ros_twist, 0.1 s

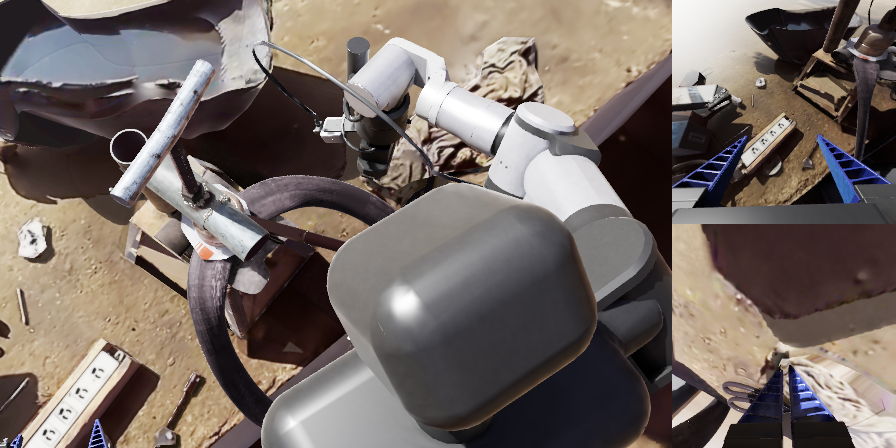R 389 -221 14, -12 14 -98, 65 -74 -18, 9. L 237 415 246, 75 -30 -59, -37 -93 1, 103. Camera 45 91 1168, 25 -16 -95, -53 -85 0

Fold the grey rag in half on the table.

right_twist: {linear: {x: 0.001, y: -0.012, z: 0.104}, angular: {x: 0.33, y: -0.32, z: -0.02}}
right_gripper: {position: 0.000}
left_twist: {linear: {x: 0.000, y: 0.000, z: 0.000}, angular: {x: 0.00, y: 0.00, z: 0.00}}
left_gripper: {position: 0.103}
